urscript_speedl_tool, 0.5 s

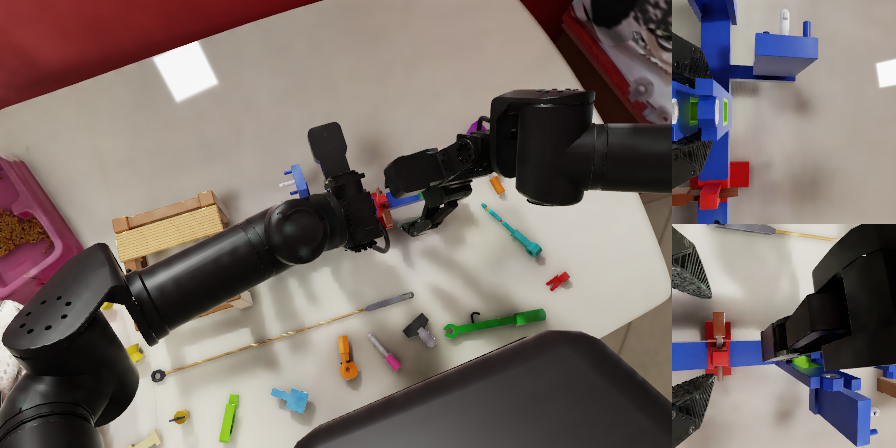R 102 837 241, -42 91 -6, -30 -8 95, 69. L 4 852 231, -7 96 25, 95 0 30, 36. Camera 942, 0 97 24, 100 0 0

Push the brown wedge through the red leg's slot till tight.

speedl(in_tool([0.004, 0.002, -0.030, -0.01, 0.00, 0.00]), a=5) # right
rq_move(68) # right
speedl(in_tool([-0.002, -0.006, -0.002, 0.00, 0.00, 0.00]), a=5) # left
rq_move(255) # left
